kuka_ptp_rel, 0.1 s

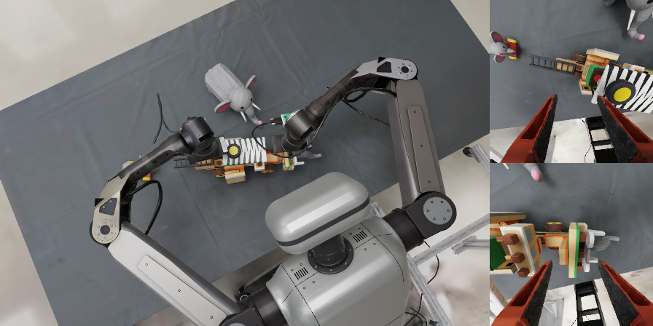R joints 37 150 -49 -7 -90 124, 325 -110 165, 2 3 -100, -39 -92 -4, 66. L joints -48 155 -69 -5 88 -73, 410 112 232, 1 -3 -100, -22 -98 3, 57. Camera 151 139 1281, 18 -10 -98, -49 -87 0

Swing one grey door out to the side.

R: PTP_REL {A1 -0.12, A2 0.07, A3 -0.04, A4 -0.08, A5 -0.02, A6 0.00}
R: GRIP(66.4)
L: GRIP(58.2)
